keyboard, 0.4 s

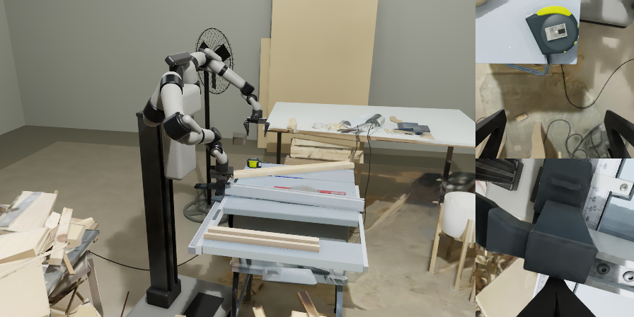R -76 770 1740, -7 99 13, 100 7 2, 0. L 101 665 2203, -3 99 -17, -98 0 21, 89. Camera 819, 0 34 94, 100 0 0

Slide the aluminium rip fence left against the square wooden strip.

R> d1 f1 w9
